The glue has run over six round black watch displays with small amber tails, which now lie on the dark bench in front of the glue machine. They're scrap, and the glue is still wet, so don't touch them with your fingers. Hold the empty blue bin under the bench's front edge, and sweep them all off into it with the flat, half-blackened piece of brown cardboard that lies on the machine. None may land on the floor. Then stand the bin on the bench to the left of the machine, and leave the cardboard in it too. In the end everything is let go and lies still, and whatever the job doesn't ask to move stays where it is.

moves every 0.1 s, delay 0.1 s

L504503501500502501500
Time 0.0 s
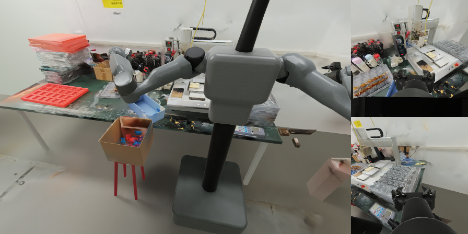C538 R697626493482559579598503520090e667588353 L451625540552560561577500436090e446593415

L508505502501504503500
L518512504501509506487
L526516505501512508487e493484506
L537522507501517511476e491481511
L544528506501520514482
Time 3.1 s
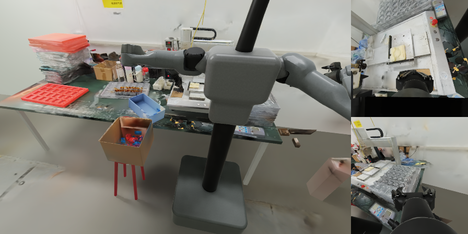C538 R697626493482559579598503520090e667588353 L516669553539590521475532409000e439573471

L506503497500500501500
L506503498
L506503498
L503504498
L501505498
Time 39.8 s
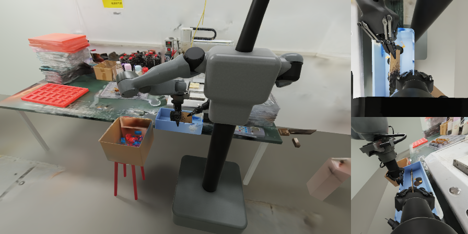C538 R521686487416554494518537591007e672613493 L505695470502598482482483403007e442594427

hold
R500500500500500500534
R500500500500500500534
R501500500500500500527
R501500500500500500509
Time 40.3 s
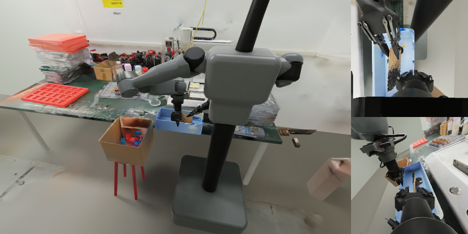C538 R521686486416554494518537591035e672613493 L505695470502598482482483403007e442594428

hold
hold
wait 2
R502498500
R504496500
R509492501
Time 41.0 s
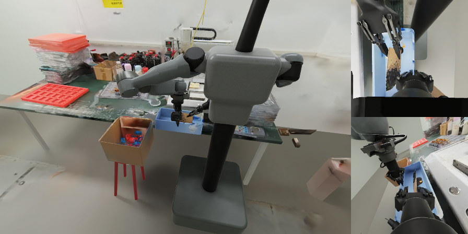C538 R521685486416554494518537591040e673613493 L505695470502598482482483403007e442594428

R513489502
R518482506500500499505 Le498498506
R520476509501500500505 Le498498507
R521468515501501500516 L499499500
R523466518500501500513 L500497500
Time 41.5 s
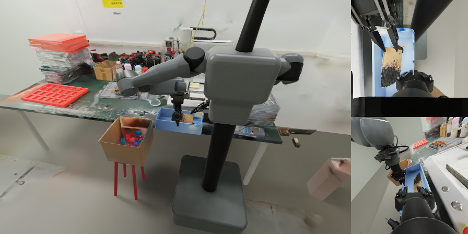C538 R529677487416554493518538591045e680606491 L505695470502598482482483403007e442593428

R521460524501500500526 L499488500
R520460527502501500520 L498479501
R516463526502501500524 L493471503
R514470521501501500515 L487467504e500478486
R509479516501501500513 L475471507e502475479
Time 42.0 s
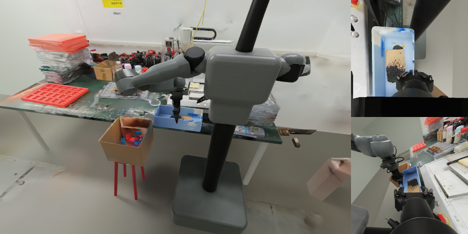C538 R538659496416554493518538591079e690593488 L502686470502598481482482403007e443589423

R506486511501500500507 L464476509
R503493505e501487503 L451487510
R501497504e499488504 L444495513e507479480
L438499512e501473491
L436499512
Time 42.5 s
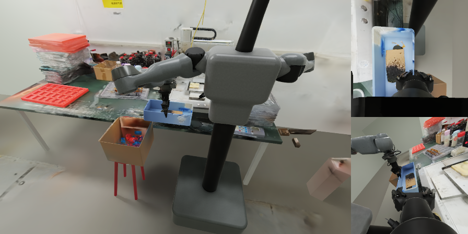C538 R540654500416554494518537591089e692587488 L481678474503598482481483403007e446580411

L436500512
L438500513e496480507
L438500513e493476513
Re498492504 L436499512
Re498491504 L438500513
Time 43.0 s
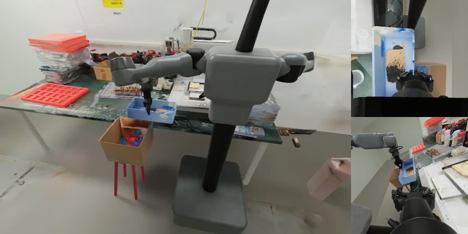C538 R540654500416554494518538591089e691587489 L451678480502598482481482403007e445571412

L441500515
L452501523e489497526
L462502530e487497532
L478504539
L488505543
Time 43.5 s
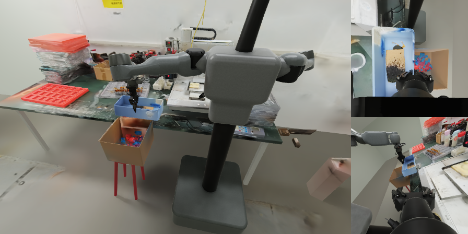C538 R540654500416554494518537591089e691585489 L428678488502598481481482403007e441571421

L500510547
L503514545
L505521540
L505525536
Re499494502 L504527528
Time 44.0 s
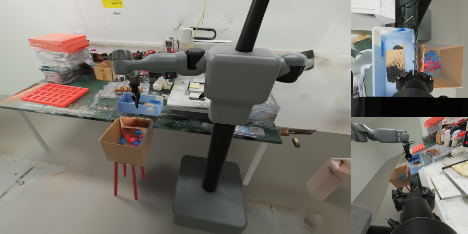C538 R540654500416554494518537591089e691585489 L427684510502598482481483403007e437573443

Re499494502 L503528524
L501524516
L501520512
L500514507
L501509504
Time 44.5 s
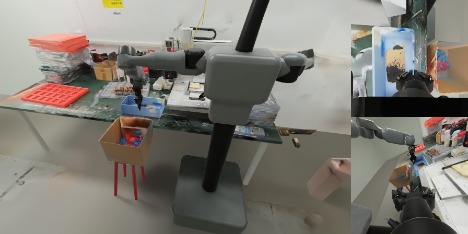C538 R540654500416554494518537591089e691583490 L429697520502598482481482403007e437573460

L501505503
L501504503
L501502503
L501501502
L502501503
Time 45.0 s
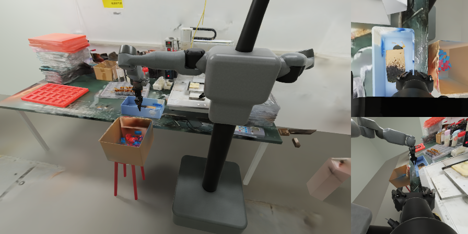C538 R540654500416554494518537591089e691583490 L428699521502598482482482403007e437573463

L502501503
L502501502
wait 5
L500502501
L500503501
L500502500500500501527
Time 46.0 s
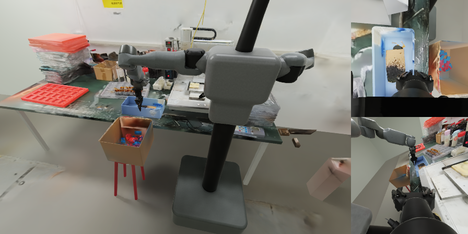C538 R540654500416554494518537591089e691583490 L429699521502598482482483403007e437573463

L500502500500500501527
L500501499500501500523
L500501498500501500508
L499501497
L500501498
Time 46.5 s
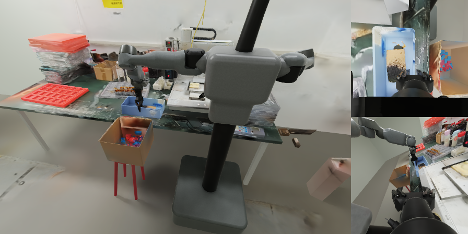C538 R540654500416554494518537591089e691583490 L429699522502598483482483403032e437573463

hold
hold
L499495500
L499489501
L500477506
L501468509
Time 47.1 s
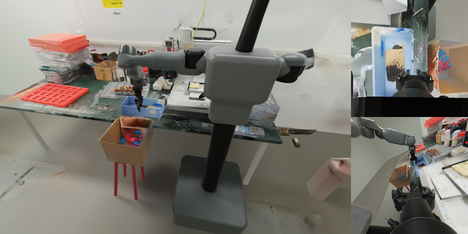C538 R540654500416554494518537591089e691583490 L428698521501598482482482403033e437573462

L502462512501500500522
L502459512501500500522
L501463512501500500540
L500469510501500499530
L501479507501500499529
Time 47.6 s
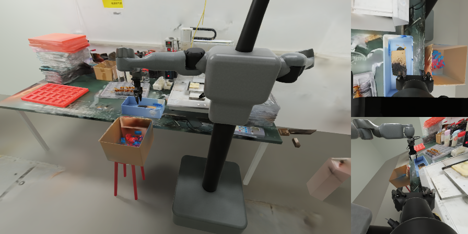C538 R540654500416554494518537591089e691583490 L428679524501598481482481403067e436574456

L501486505501500500515
L501493503501500500509
L501497503
hold
hold
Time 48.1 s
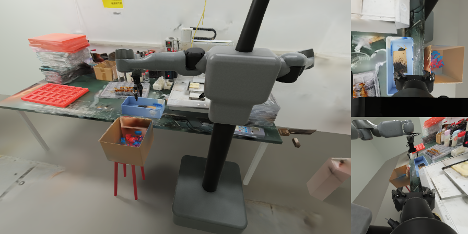C538 R540654500416554494518537591089e691583490 L428674526501598482482482403088e436574454

hold
hold
hold
hold
hold
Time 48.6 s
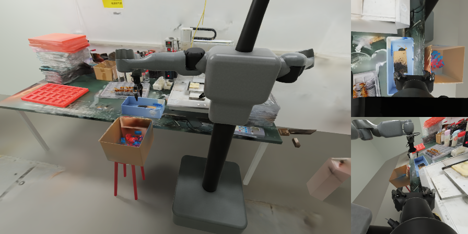C538 R540654500416554494518537591089e691583490 L428674526501598482482483403088e436574454

hold
hold
hold
hold
hold
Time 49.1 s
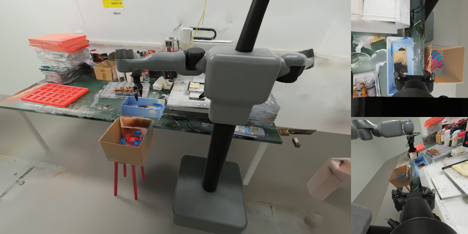C538 R540654500416554494518537591089e691583490 L428674526501598482482483403088e436574454

done
